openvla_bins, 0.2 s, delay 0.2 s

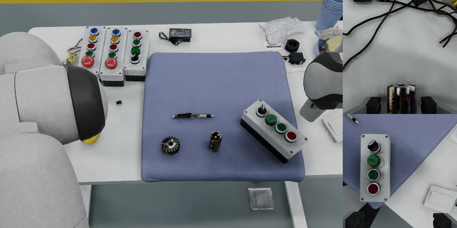R 365 -24 808, 0 52 86, 76 -56 34, 77. L -370 -38 1053, -7 35 93, 91 -35 20, 44. Camera 901, 0 -52 -86

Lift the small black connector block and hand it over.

128 128 128 128 128 128 254 128 128 128 128 128 128 150
